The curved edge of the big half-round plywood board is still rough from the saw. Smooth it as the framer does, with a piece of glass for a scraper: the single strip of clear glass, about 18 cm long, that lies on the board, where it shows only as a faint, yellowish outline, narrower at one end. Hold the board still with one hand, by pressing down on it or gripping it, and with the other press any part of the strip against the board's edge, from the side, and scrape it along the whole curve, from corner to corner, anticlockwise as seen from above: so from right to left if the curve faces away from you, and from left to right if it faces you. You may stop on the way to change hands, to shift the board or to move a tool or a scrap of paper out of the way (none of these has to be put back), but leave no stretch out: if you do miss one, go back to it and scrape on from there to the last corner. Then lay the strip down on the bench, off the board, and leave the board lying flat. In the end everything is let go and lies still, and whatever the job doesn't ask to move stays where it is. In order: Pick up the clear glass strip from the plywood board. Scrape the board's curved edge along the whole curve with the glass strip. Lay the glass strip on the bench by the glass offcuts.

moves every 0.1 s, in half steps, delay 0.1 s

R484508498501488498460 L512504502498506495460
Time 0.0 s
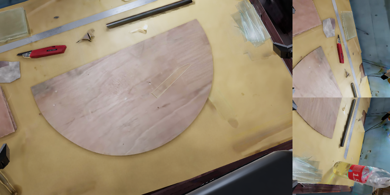C575 R598657346446558561574498568106e624643233 L398656265501558582600502497107e459649170

R468514494499478497460 L525508503497510490460
R432532486498454493460 L549516506493520478460
R401544483497432490466 L572524509490530466460
R388556478496422488479 L579526512489536463468
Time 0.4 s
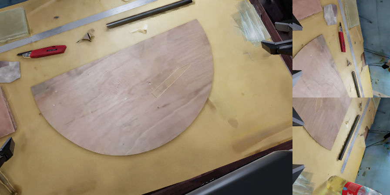C575 R588661344434560546554495584062e628640237 L406659266518559579598489486061e456647170

R386556479499422487489 L581526512489536463480
R385556481499420487500 L583526513489536463493
R385554481496420488500 L583526513489536461500
R386550484498420489500 L583528513487538461500
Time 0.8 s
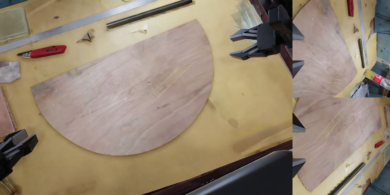C575 R564672339425566503499494600047e632635256 L424664268553555565585462463036e447645172

R384548485500420489500 L583528513487538463500e450482523
R388546491500424489500 L581526512489536463500e451480526
R387542492500426489500 L576526508488534465500
R415526499500446494500 L555520507492524476500
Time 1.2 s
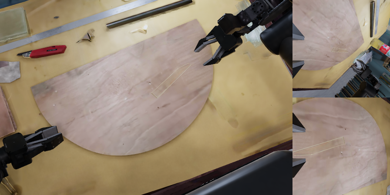C575 R542683334442572462444498583047e617634280 L441669270581540542558437448035e439642177

R440514500501466496500e432478564 L536512507495516485500
R475506503501486498500e475480535 L516504504498508493500e478486507
R495502502501494498500 L505500504e481486499
L496502499
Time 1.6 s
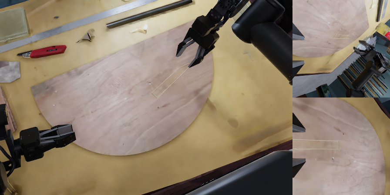C575 R532686334453573451428500569047e604632291 L448671271588533533546431445035e436641181

hold
hold
hold
R495508496
R492518493
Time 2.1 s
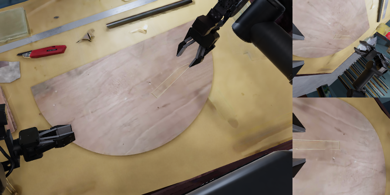C575 R532686334453573451427500569047e604632291 L448671271588533533546431445035e435640181

R483538483
R479556472e493506497
R476562467e489508496
R481560471499500497500
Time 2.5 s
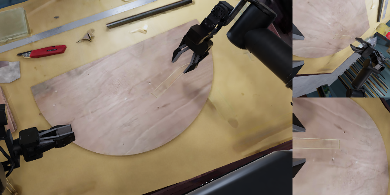C575 R529694330453573451428499569047e602634291 L448671271588533533546431445035e435640181

R484542481
R491530486
R497520497
R497514497
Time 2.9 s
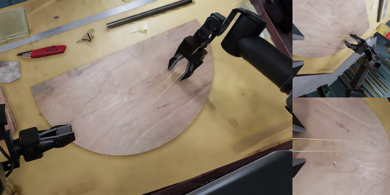C575 R526702327453573451428500569047e599635290 L448671271588533533546431445035e435640181

R497508501
R498506499
R500504500
R501504498
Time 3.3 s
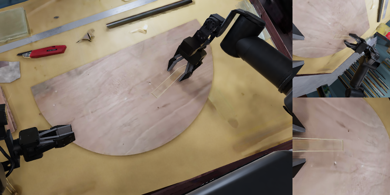C575 R526703327453573451428500569047e598635290 L448671271588533533546431445035e435640181

R501504498
R501504498
R501506498
R501506498
R501504498
R501504498
R501504498
R501504498
R501504498
R501504498
R501504498
R501504498498500499491
R500502500498500499491
R498502499501502498460
R498504499501502498460 Le491492496
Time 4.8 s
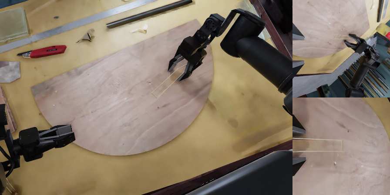C575 R526703327453573450428500569036e598635290 L448671271588533533546431445035e435640181

R500500500500500500470
R500500500500500500477 L500500500
R500500500500500500477
R500500500500500500477
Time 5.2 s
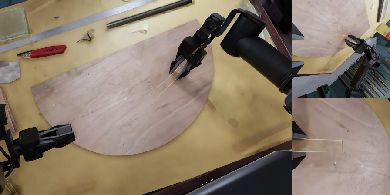C575 R526702327453573451428500569024e599635290 L448671271588533533547431445035e434639180

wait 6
R500492500 L506500502
R500482500 L511500504
R492458493505500504490 L524500509
R483442483510502508490 L535500514
R459444450522504521490 L543500517e506504502
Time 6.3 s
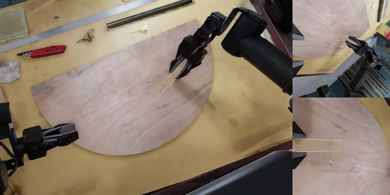C575 R525698326452574452428498569024e603636288 L451671273588533533547431445035e435640181

R441450421531504531490 L543500517e507506505
R431456396536502535490 L542502514
R425458389539504539490 L543502517
R423458384539504539490 L543500517
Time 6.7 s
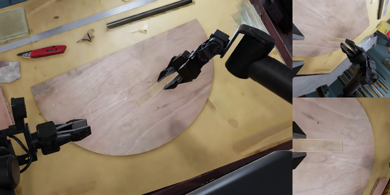C575 R512688312434570473435465568024e615638276 L460672276588533533547431445035e437642182

R424458382539504539490 L543500517
R435464397532504534490 L543500517
R445472410523502528490 L541500516
R468484449513502516490 L528500511
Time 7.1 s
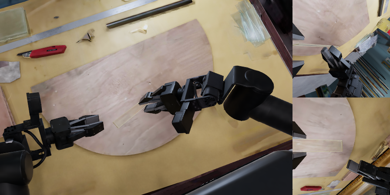C575 R497680292417555494451433555024e621642261 L468672279588533533547431445035e440645184

R485492473502500505490 L517500507
R495496496 L507502503
R497494497
R499496497
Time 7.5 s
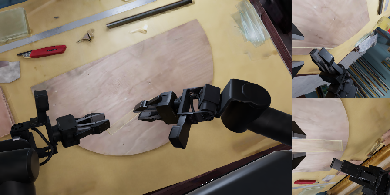C575 R494679287414552497455429553024e621643257 L472672280589533533546431445035e442646185

hold
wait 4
L506504500
L511510500
L527520498
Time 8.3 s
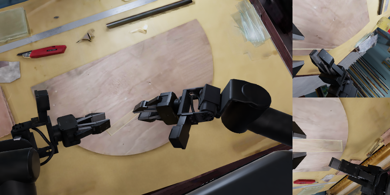C575 R494678287414551496455428553024e621643257 L472672281588533533547431445035e443647185

L537530497
L545534496
L543534495
L532526495
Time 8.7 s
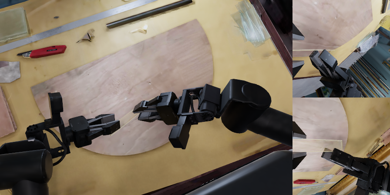C575 R494678287414551496455428553024e621643257 L479678281588533533547431444035e447648184

L521516495
L507508498501500498465
L503504499501500498465
L501502498498500499478
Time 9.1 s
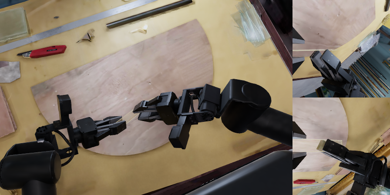C575 R494678287414551496455428553024e621643257 L483681280589533533546431444013e449649184

hold
hold
hold
hold
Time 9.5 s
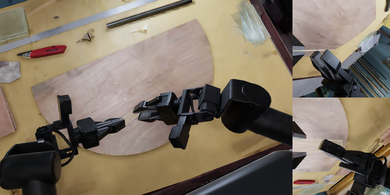C575 R494679287414552496455429553024e621643257 L483681280589533533546431445002e449649184

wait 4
R499500502499500502521
R499500502499500502521
R499500502500500500518
R502502501501500498506
hold
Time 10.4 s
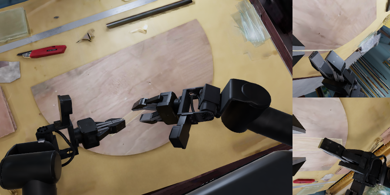C575 R494678287414551496455428553043e621643257 L483681280589533533546430445002e449649184

hold
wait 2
R509496499 L490500494
R520490499 L482500486
R535482505496502499500 L456502474499496504499
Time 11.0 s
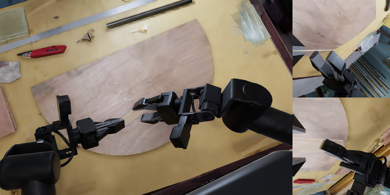C575 R495678287414551496455428553044e622642257 L482680279589532533546431444002e448649183

R546478507493506495500 L435502468499492508499
R534498524479518483500 L401500483496482522499
R516520532465528474500 L381498497493474534499
R492532542456536470460 L363492509492468542499
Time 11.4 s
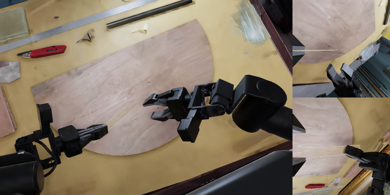C575 R503677290419559497454440565044e625641256 L467681276581542540558435451002e445646178

R481538548453540467460 L359492514491464544499
R475540548451540466468 L358488518493464545499
R476542546451538466488 L360486518493464545499
R478550541462532472500 L357486519493464546499
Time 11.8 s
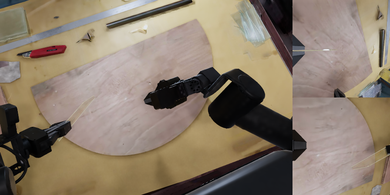C575 R502687300437577494466480592000e608649258 L437680278552567553585455473002e440643177

R479556532472524478500 L359484520493466545499
R488554515484512487500 L362486519493466545499
R493544508495504496500 L362490517494466543499
R498528499 L398508514494474532499
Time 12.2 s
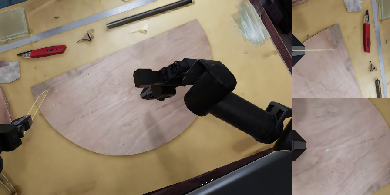C575 R499697305446584489478499598000e595651264 L408678281512581557599485499002e436642182

R499512497 L427526510495482524499
L467534507498492512499
L492532503
L500518500
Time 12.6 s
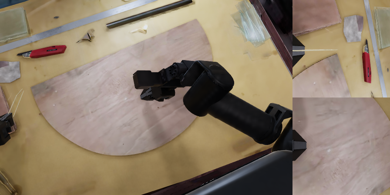C575 R499700305447584488479500598000e595651263 L395682283494583556599500510002e436642186

Re503496508 L501510498
Re505496508
hold
hold
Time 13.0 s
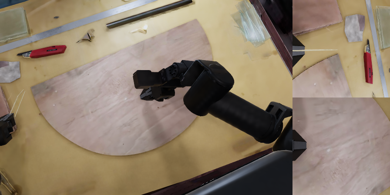C575 R498700305446584488479500598000e595651264 L395684283494583556599500510002e436643186

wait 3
R500502500500500500504 L502504501500500500504
R502506501 L503508503
R503514499 L505514504
R505520498 L507518505
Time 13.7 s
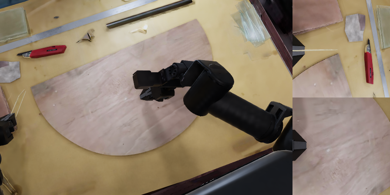C575 R498700305446584488478500598000e595651264 L395685284494583556599500511002e437643186

R508518497 L507520505
R508516497 L507520503
R508514497 L506514500
R510514495 L506512500
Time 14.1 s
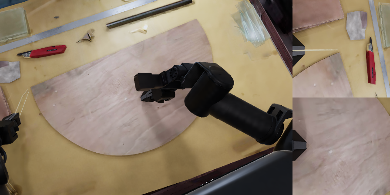C575 R499703305446583488478499598000e596651263 L396689285494583556599500511002e439644186

R513518494 L510510502
R514520492e512496502 L512508502
R514520492e511496504 L516504504
R514522492498500495500 L517500505
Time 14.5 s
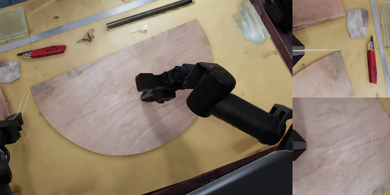C575 R499703305444582489478498598000e597651263 L398690285494583556599500511002e440645186

R514522492496500494500 L516500504
R514520492496502494500 L511500504
R514520492498502495500 L509500504
R514520492498502495500 L509500504
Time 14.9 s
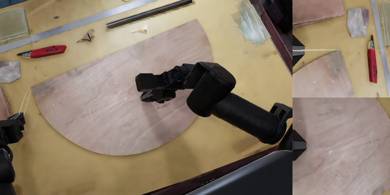C575 R499703305444582489478498598000e597651264 L399690285493583555599501511002e441646187

R514520492498500495500 L509500504
R514520492496500494500 L509500504
R514522492496502494500 L509500504
R514522492496502494500 L507500503
R514520492498502495500 L506500502
R514520492498502495500 L506500502
R514520492496502494500 L506500502
R514520492496502494500 L506500502
R514522492496502494500 L506500502
R514520492498500495500 L506500502
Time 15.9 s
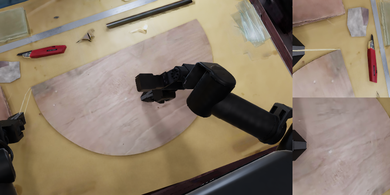C575 R499703305445582489478498598000e597651264 L399690285493583555599501511002e441646187

R514520492 L506500502
R514520492496502494500 L506500502
R514520492496502494500 L504500501
R514520492496502494500 L504500501
R514520492 L504500501
R514520492 L504500501
R514520492 L504500501
R514520492 L504500501
R514520492 L504500501
R514520492 L510500495
R514520492 L518500488501498498500
R514520492 L524502473
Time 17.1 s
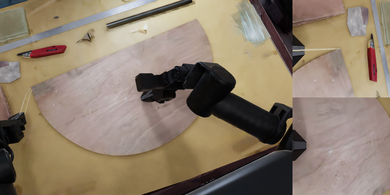C575 R499703305445583489478498598000e597651264 L400690285493583555599501511003e442646186

R514520492 L528504462499496497500
R514520492 L533508448498494499500
R514520492 L512502436496490505500
R514520492 L515502433496490505500
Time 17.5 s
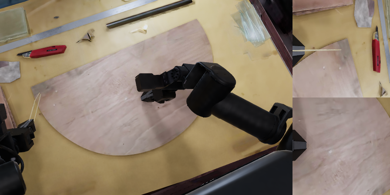C575 R499703305445583489478498598000e597651264 L409690278495583556599497512002e448648180

R514520492 L517502434496488505500
R514520492 L521504435498488506500
R514520492 L521504435498490506500
R514520492 L525504437496490505500
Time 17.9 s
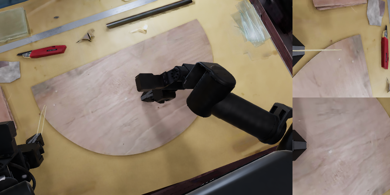C575 R499703305445583489478498598000e597651264 L417691267493583556599497516002e458648170

R514520492 L526502439496488505500
R514520492 L529504443496490505500
R514520492 L531504443496490505500
R514520492 L534504445496490505500
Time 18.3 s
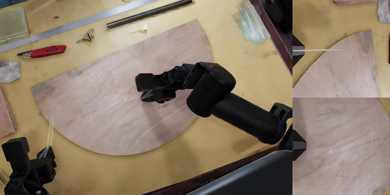C575 R499703305445583489478498598000e597651264 L426691258490583555598498521002e469646161

R514520492 L538504446496490505500
R514520492 L539504449495490502500
R514520492 L541504450495490502500
R514520492 L542504452496490505500e549456452
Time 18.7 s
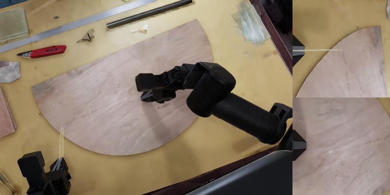C575 R499703305445583489478498598000e597651264 L436691249488583554597497526002e482642153

R514520492 L544506453496492505500e543450450
R514520492 L544506453494492504500
R514520492 L549506457495492502500
R514520492 L551506458495492502500
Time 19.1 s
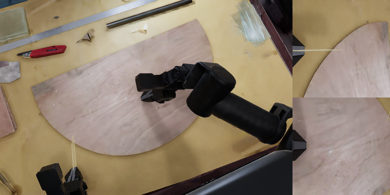C575 R499703305445583489478498598000e597651264 L448691243485583553595498530002e493632144

R514520492 L551508458494492504500e522434455
R514520492 L546508464494492504500e501440458
R514520492 L537508465494496504500
R514520492 L525506473495498502500
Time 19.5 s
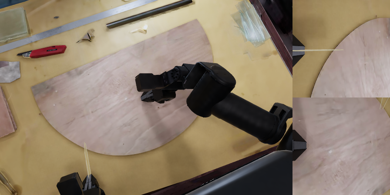C575 R499703305445583489478498598000e597651264 L460691238483584552594498535002e498621137

R514520492 L513506477494498504500
R514520492 L499506485496498505500e481488488
R514520492 L492506488496498505500e478496491
R514520492 L483504489495500507500
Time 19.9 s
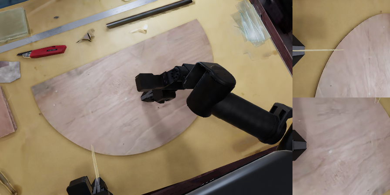C575 R499703305445583489478498598000e597651264 L465692236483584552593497536002e499617135

R514520492 L483504489495498507500
R514520492 L483504489496498505500
R514520492 L485504490496500505500
R514520492 L485504490496500505500
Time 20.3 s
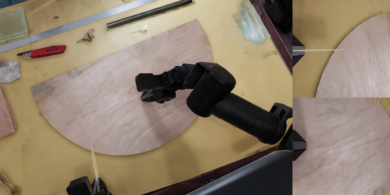C575 R499703305445583489478498598000e597651264 L465692236483584551593497536002e498617134

R514520492 L484506492495498507500
R514520492 L484506492495498507500
R514520492 L485504490496500505500
R514520492 L483504489496500505500
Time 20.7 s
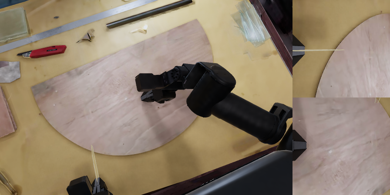C575 R499703305445583489478498598000e597651264 L465692236483584551593497536002e498617134

R514520492 L483504489497498507500
R514520492 L485504490497498507500
R514520492 L485506488496500505500
R514520492 L485506490496500505500
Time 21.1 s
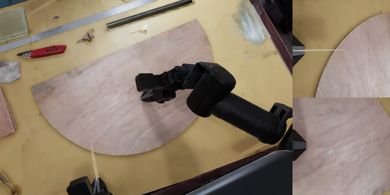C575 R499703305445583489478498598000e597651264 L465692236483584551593497536002e498617134

R514520492 L482504491495498507500
R514520492 L484504492495498507500
R514520492 L484504492496500505500
R514520492 L482504491496500505500
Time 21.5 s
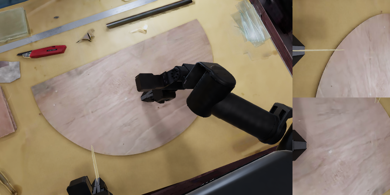C575 R499703305445583489478498598000e597651264 L465692236483584551593497536002e498617134

R514520492 L483504489497498507500
R514520492 L485504490497498507500
R514520492 L485506488496500505500
R514520492 L485504490496500505500
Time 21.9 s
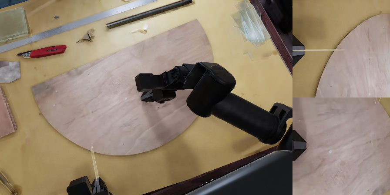C575 R499703305445583489478498598000e597651264 L465692236483584551593497536002e498617134

R514520492 L482504491495498507500
R514520492 L484504492495498507500
R514520492 L484504492498498506500
R514520492 L484504492498500506500
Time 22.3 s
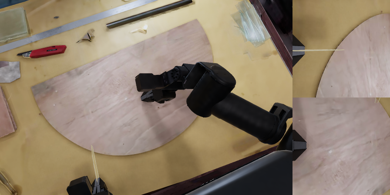C575 R499703305445583489478498598000e597651264 L465692236483584551593497536002e498617134

R514520492 L483504489495500507500
R514520492 L483504489495498507500
R514520492 L482504491495498507500
R514520492 L484504492496498505500
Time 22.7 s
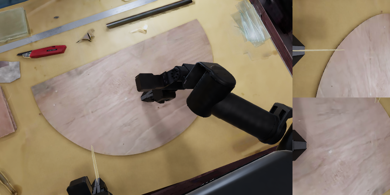C575 R499703305445583489478498598000e597651264 L465692235483584551593497536002e498617134

R514520492 L484504492498500506500
R514520492 L484504492498500506500
R514520492 L483504489495498507500
R514520492 L483504489495498507500
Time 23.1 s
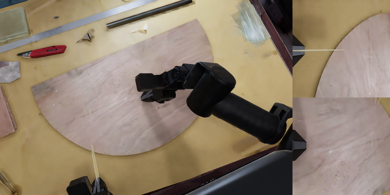C575 R499703305445583489478498598000e597651264 L465692236483584551593497536002e498617134

R514520492 L482502491496498505500
R514520492 L484504492498500506500
R514520492 L484504492497500507500
R514520492 L485504490495500507500
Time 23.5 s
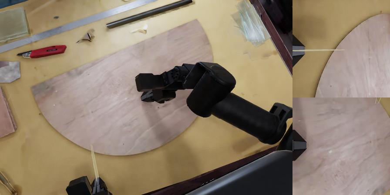C575 R499703305445583489478498598000e597651264 L465692236483584551593497536002e498617134

R514520492 L485504490496498505500
R514520492 L482502491498498506500
R514520492 L482504491498498506500
R514520492 L485506490495500507500
